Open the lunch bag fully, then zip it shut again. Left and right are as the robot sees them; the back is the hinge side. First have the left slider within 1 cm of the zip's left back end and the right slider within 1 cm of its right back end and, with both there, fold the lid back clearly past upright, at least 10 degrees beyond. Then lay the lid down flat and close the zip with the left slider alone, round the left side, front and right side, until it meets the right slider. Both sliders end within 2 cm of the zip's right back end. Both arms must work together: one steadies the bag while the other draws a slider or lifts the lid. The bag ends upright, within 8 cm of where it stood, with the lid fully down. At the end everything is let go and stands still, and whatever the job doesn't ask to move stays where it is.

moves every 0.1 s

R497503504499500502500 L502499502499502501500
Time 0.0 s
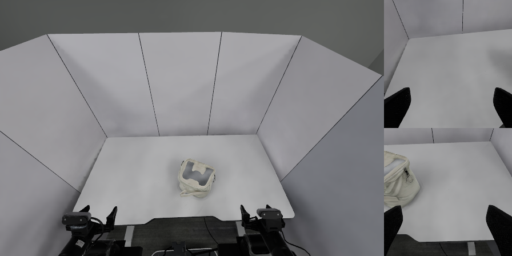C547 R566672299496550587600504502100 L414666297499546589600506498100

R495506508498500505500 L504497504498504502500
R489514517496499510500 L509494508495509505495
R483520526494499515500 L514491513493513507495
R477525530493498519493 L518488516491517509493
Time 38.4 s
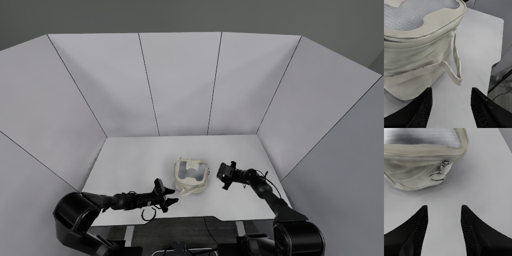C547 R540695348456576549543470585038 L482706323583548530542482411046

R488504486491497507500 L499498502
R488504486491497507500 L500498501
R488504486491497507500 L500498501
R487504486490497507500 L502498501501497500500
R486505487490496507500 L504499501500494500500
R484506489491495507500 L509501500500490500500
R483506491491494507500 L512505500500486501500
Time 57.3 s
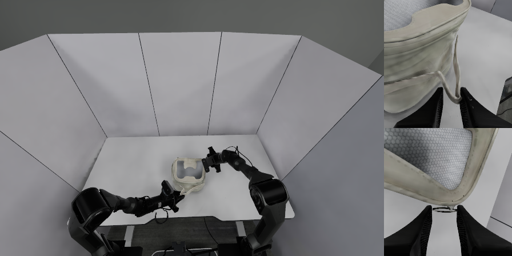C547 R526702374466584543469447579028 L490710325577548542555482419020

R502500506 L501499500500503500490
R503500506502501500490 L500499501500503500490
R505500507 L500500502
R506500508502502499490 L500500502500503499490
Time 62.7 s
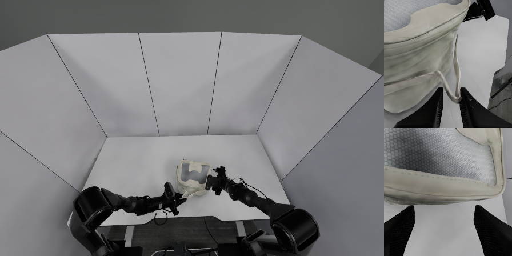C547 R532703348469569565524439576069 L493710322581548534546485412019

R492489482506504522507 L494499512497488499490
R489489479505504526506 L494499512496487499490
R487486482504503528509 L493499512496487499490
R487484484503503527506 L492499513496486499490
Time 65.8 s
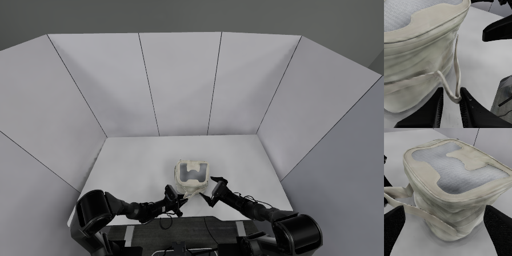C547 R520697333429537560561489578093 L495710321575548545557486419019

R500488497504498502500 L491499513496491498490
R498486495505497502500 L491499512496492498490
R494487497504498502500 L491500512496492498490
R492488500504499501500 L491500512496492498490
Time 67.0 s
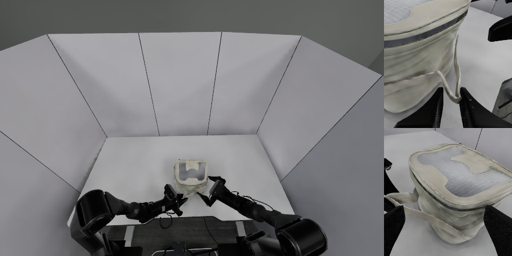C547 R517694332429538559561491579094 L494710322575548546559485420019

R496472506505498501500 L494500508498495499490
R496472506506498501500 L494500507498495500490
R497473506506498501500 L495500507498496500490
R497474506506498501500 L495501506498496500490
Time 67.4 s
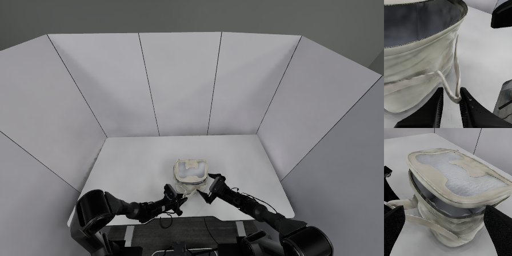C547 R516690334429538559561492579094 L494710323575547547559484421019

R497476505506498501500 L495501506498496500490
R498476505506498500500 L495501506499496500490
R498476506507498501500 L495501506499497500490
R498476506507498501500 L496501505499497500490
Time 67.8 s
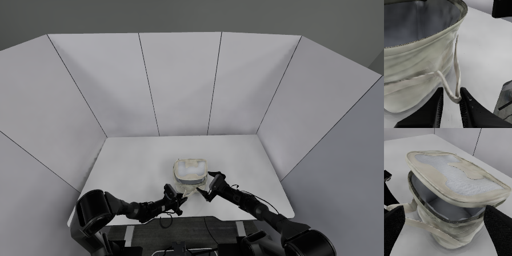C547 R516688335429538559561492579094 L494709323575547547560484421019

R498478505507498501500 L496501505499497500490
R498479505506498501500 L496501505499497500490
R499481503506498500500 L496501505
R499482503506498500500 L496501504
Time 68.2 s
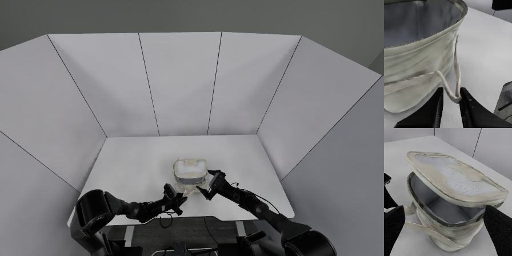C547 R516686336428538558560492579094 L494709323575547547560483422019

R499484502506498500500 L496502504
R499484501506499501500 L496502504
R499484501506499501500 L496501504
R499484501507499501500 L496502504
R499485501506498501500 L496501504
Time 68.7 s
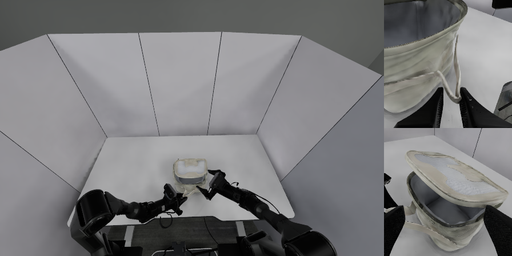C547 R516686336428538558560491579094 L494709323575547547560484422019

R499485501506498501500 L496501504
R499485501506498501500 L496501504
R499485501506499501500 L496502504
R499484501506499501500 L496502504
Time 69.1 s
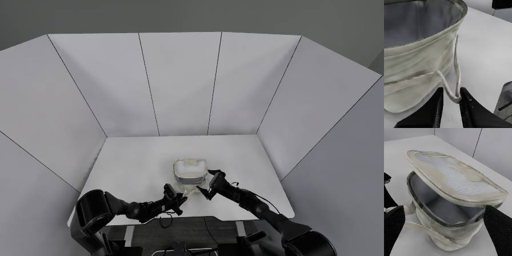C547 R516686336428538558560491579094 L494709323575547547560484422019

R499485501506499501500 L496501504
R498485501506499501500 L496501504
R499485501507499501500 L496501504
R499485502507499501500 L496501504
R499486503508500500493 L496501504
R500486504509501500493 L496501504
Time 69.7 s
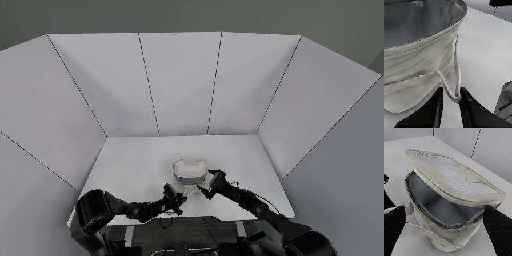C547 R516685337429537560561489579090 L494709323575547547560484422019

R500487504510501499489 L497501504
R500489504510501498492 L497501503
R500490503509502498489 L497501503
R500491503509502498492 L497501503
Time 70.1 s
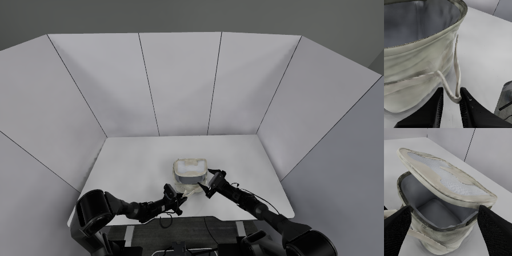C547 R517684339432535565563483575077 L494709323574547547560484421019

R500491504508502498488 L497501503
R500490504508503498491 L497501503
R501490505507503499488 L498501503
R501490504507504499492 L498501503
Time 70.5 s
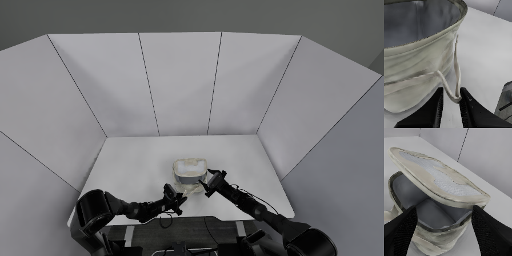C547 R518684340437534569567479571062 L494709323574547547560484422019

R501490505506504499488 L498501502
R501490504506504498491 L498501502
R502490504506503498491 L498501502
R502490504506502498495 L498501502
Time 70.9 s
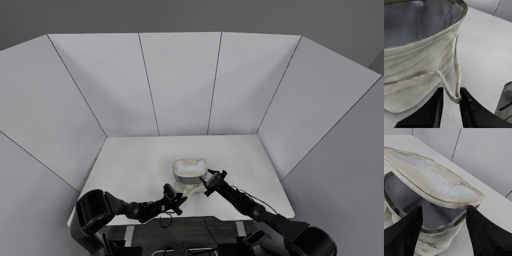C547 R518684342441534573570476567050 L494709323574547548560484422019

R502489505508500496500 L499501502
R502488505509499494500 L499501502
R503485507511498492500 L499501502
R505483510512498491500 L499501502
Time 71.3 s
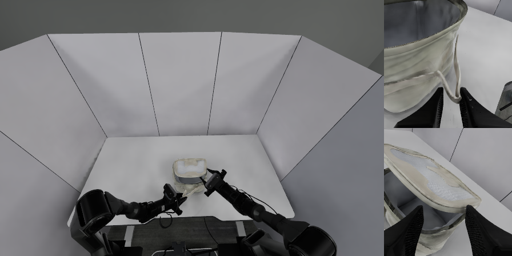C547 R518683342441533574566467567049 L493709323574547548560484422019

R507482512513498490500 L499501501
R508482512514498489500
R506482512513497490500
R504481513511496491500
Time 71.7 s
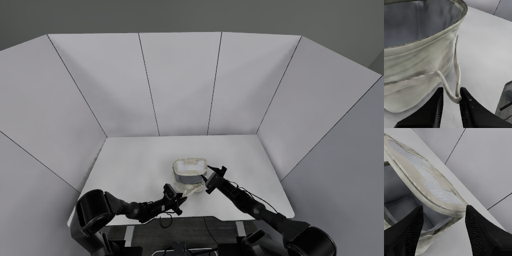C547 R519680345442531575559453565049 L493710323574547548560485422019

R499478514507494496500 L499500502
R494476515503493500500
R492476517498492505500
R492475519494492508500
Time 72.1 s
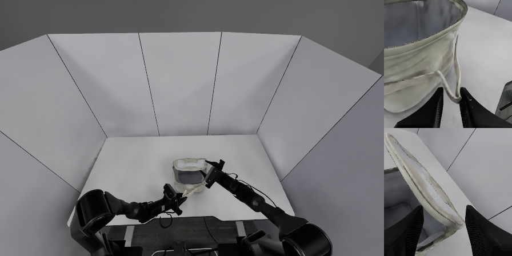C547 R516676350436531570554452570049 L493710323574547548560485422019

R496476522491494511500
R497475523490495513500
R500477524488497514500
R502478525488498515500
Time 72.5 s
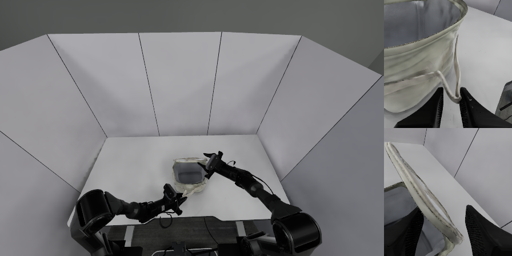C547 R514671358428532562555470578049 L493710323574547548560484422019

R504481526488499514500
R505483527488500513500
R505487527488501512500
R506489528488501512500
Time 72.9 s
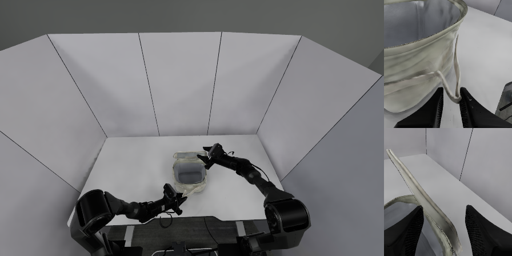C547 R514670367424531557557492582049 L493709323574547548560484422019

R506492527489501511500
R507493524491501509500
R506493519494501507500
R506493515496501505500
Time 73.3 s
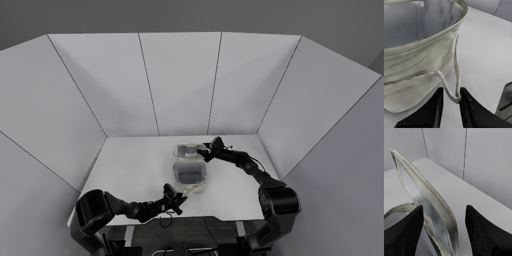C547 R514671374421531553558509581049 L493709323574547548561484422019

R506493513497501504500
R507492512498501503500
R507492511499501503500
R507492509499501503500
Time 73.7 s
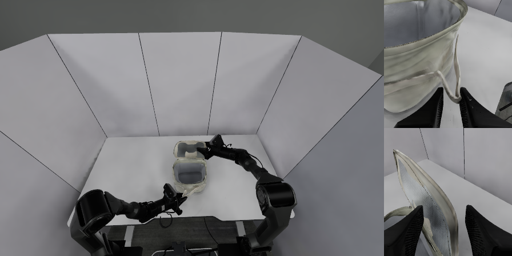C547 R514673378420531552558516580049 L493709323574547548561484422019

R507492509500502503500
R507492509500502502500
R507491507
R507489505
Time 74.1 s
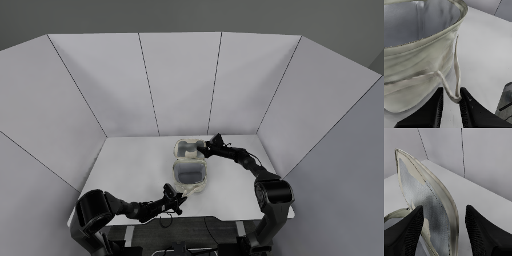C547 R514674380420531551558520579049 L493709323574547548561484422019

R507488503
R506488503
R507488503
R505489502
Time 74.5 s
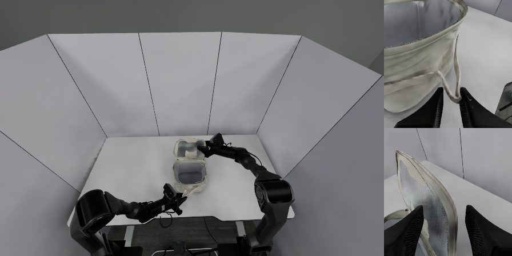C547 R514673381420531552559519579049 L493709323574547548561484422019

R504490500
R504491500
R504491500
R504491500
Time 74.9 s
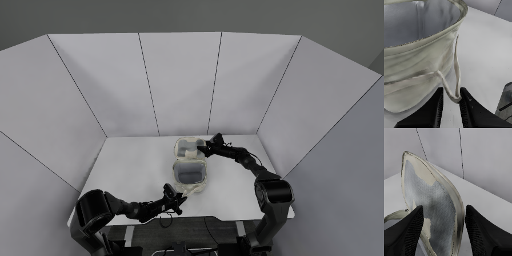C547 R514673381420531552559520579049 L493709323574547548561484422019

R504491500
R504491500
R503491500
R501492499
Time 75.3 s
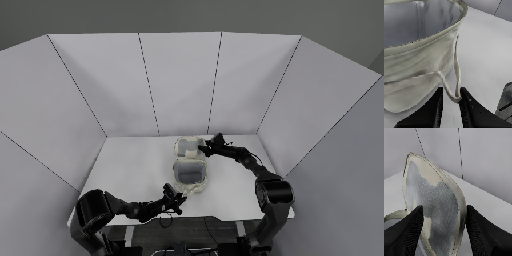C547 R515672381421531552559519579049 L493709323574547548561484422019

R500494499
R500496500
R500496500
R500496499
R500496499
R500497499
R500496499
R500496499
R500496499
R500497499
R500497499
R500497500
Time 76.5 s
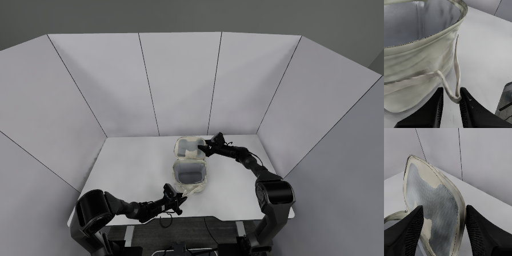C547 R515672381421530553559518579049 L493709323574547548561484422019

R500498500
R500498500
R500498500
R500498499
R500498499
R500498500
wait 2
R498498496
R496498493502500498500
R494497485506499495500
R492499478508500493500
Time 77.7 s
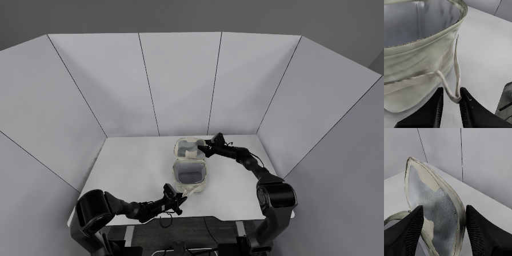C547 R514669378421530553558514580049 L493709323574547548561484422019

R493500472511500490500
R496500470513500489500
R499502470515501487500
R501504470515501486500
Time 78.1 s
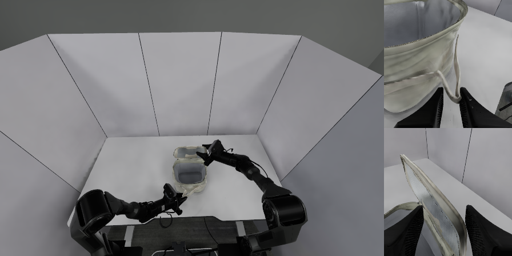C547 R513668367423530556557494582049 L493709323574547548561484422019

R502508471516501486500
R503511471516501485500
R504515472516501485500
R504518473515501484500
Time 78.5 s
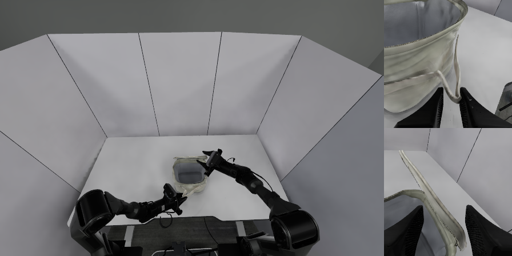C547 R513669357426529561553470579049 L493709323574547548561484422019

R504522475515500484500
R503525476514499485500
R504527478513498486500
R504527480512497487500
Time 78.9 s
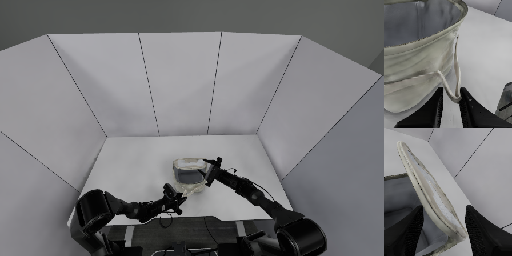C547 R514676350429530564545449573049 L493709323574547548561484422019

R505524484509497489500
R506520486508496492500
R507516488506496495500
R509515489504496496500
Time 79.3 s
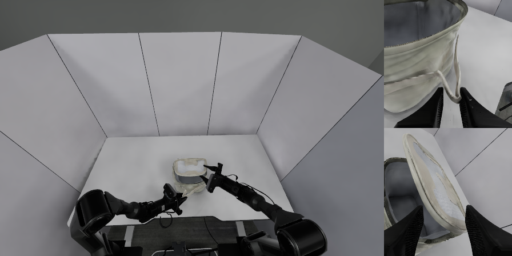C547 R516681345429530564536438569049 L493709323574547548561484422019

R511514491502497497500
R511514492501497496500
R512514491499496495500
R513513489498496495500
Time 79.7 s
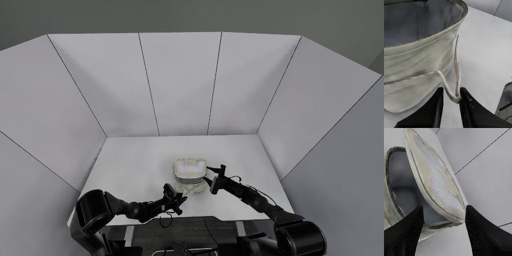C547 R520683344429531563532434568049 L493709323574547548561484422019

R516513485495497495500
R517512481493497495500
R517515479492499496500
R516518476491499497500
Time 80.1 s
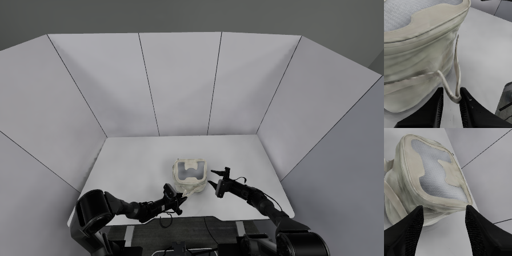C547 R527686340429538560526436572049 L493709323574547548561484422019

R513517479492500498500
R509514482493500499500
R503513486489503505500
R499512489485507511500
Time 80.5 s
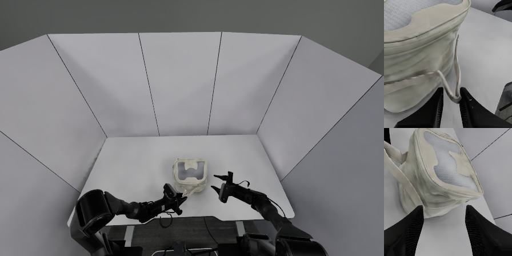C547 R530690335430542558528442576049 L493709323574547548561484422019

R497512491482510515500
R497512492480511516500
R497511493480512517500
R496512493479512517500
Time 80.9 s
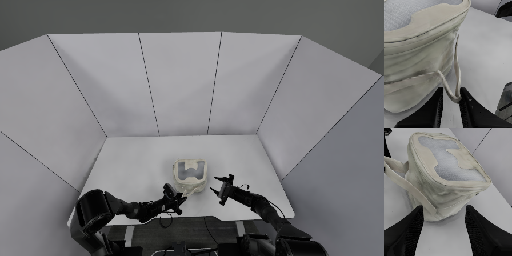C547 R529692333430542558544462581049 L493709323574547548561484422019

R495513493479512517500
R496514493478512517500
R497515494478513517500
R497516494478513516500
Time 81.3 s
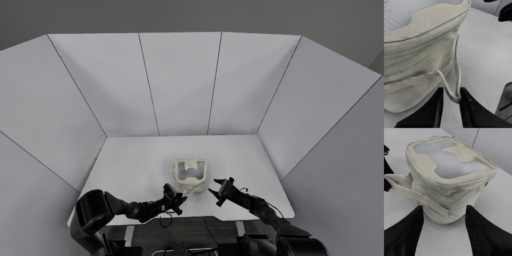C547 R527693332429541558559488580049 L493709323574547548561484422019

R496516494478512516495
R497516494478512516495
R497516495478513516500
R496515494478513516500
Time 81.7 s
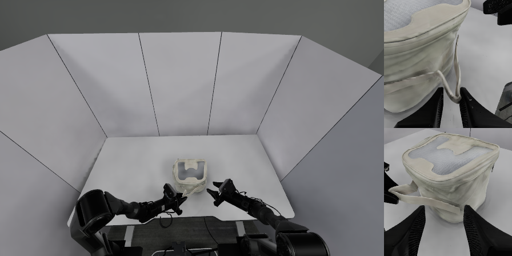C547 R526696330429541558568515572044 L493709323574547548561484422019

R495515495478512516500
R496516495478512515500
R496516495478512515500
R495515494478512515500
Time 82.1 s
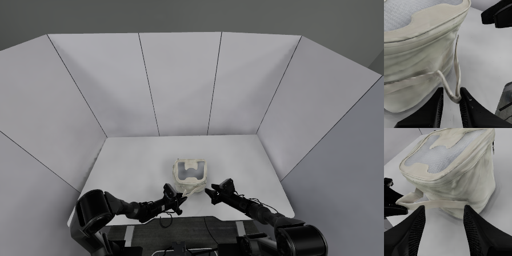C547 R524698330430541558571540558044 L493709323574547548561484422019

R495514495478512515500
R495514495478512516500
R495515495478512515500
R494514494478512515500
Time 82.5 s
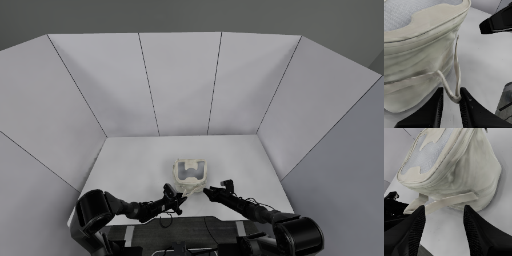C547 R521701329430542558568563537044 L493709323574547548561484422019

R493512495479512516500
R494513495479512516500
R494513496479512516500
R493512496479512516500
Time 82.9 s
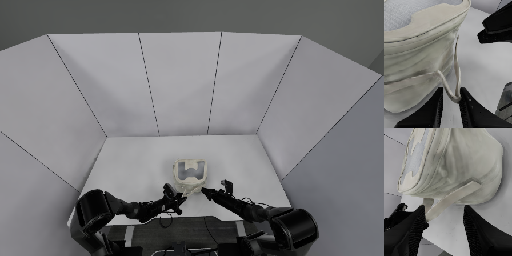C547 R519702328430542558559579514044 L493709323574547548561484422019

R493511496479511516500
R493511496479511515500
R492511496480511515500
R492511496480512515500
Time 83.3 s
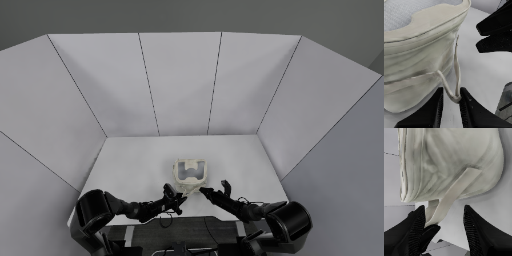C547 R515704328430542558545589490044 L493709323574547548561484422019

R493510498481512515500
R493510498482511514500
R495509498485508510500
R495508499486508510500
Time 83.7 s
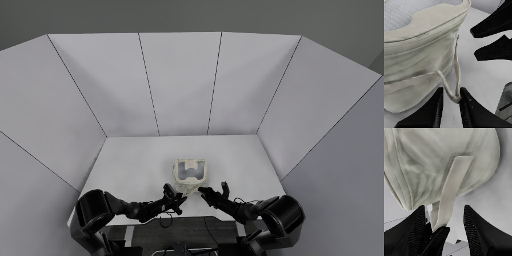C547 R513706327430542558530590469044 L493709323574547548561484422019

R494508499486508510500
R494507500487507509500
R496506500492505506500
R499505500495502502500
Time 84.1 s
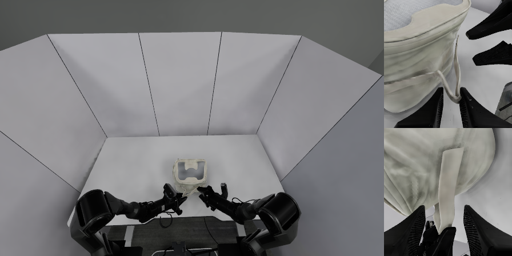C547 R511706327430543558519589458044 L493709323574547548561484422019

R500505499
R500505499
R500505498
R501505498
R501506498
R501506498
R501506498
R501506498
R501506498
R501506498
R501506497
R501505498
R501505498
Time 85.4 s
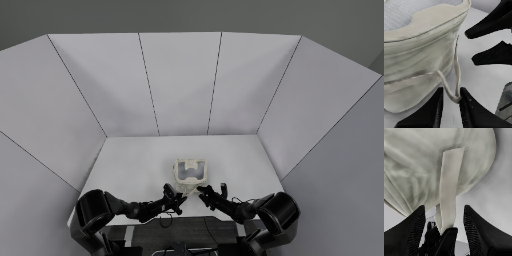C547 R511706328430543558518588457044 L493709323574547548561484422019

R501505498
R500504498
R501504498
R500504499 L500500500500500500514
R500505499
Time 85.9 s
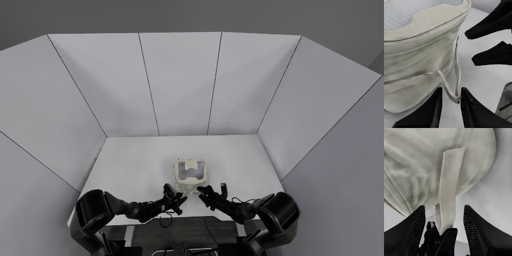C547 R511706328430543558518588457044 L493709323574547548561484422026

R497506501500500500500 L500500500500500500510
R495508503
R491507507502499501500 L497499498500500500508
R489506511504499502500 L494497496500500500508
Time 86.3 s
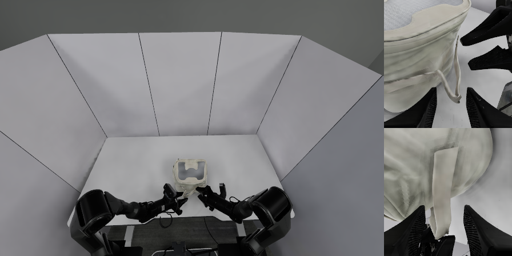C547 R509709329430543557519588456044 L493709323574548548561484422036

R488505511504499502495 L486493493500500502505
R489505511504500502495 L481490490501500502500
R491504508503500501492 L476494493503501507500
R494503506503500501495 L474499496505502512500
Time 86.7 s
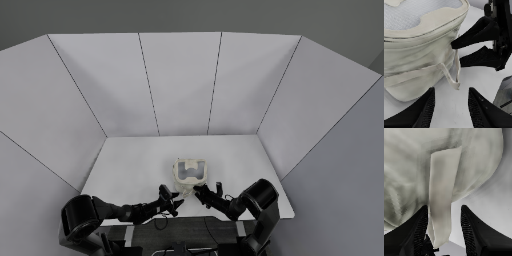C547 R506711331429541557517589458037 L487707321572550549562487422039

R497501504502500501491 L473505501508503517500
R498500503502500500493 L472508504509504521500
R499499502501500500490 L473508508509505522500
R500500501501500500493 L473507511508505523500
